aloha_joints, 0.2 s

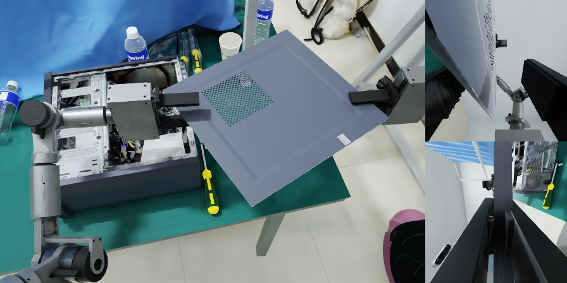R joints 123 -67 -55 -49 104 111 7, 448 -315 295, 0 100 -2, -2 -2 -100, 8. L joints 35 113 -123 -78 -63 90 -26, 450 32 300, 0 -100 0, -1 0 100, 61. Camera -12 31 916, 53 -4 -85, -9 -100 0
[0.618, 1.979, -2.155, -1.365, -1.102, 1.565, -0.459, 0.84, 2.152, -1.165, -0.955, -0.861, 1.814, 1.936, 0.114, 0.11]

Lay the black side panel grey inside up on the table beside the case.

[0.621, 1.980, -2.146, -1.363, -1.104, 1.560, -0.465, 0.84, 2.152, -1.165, -0.955, -0.861, 1.815, 1.936, 0.113, 0.00]
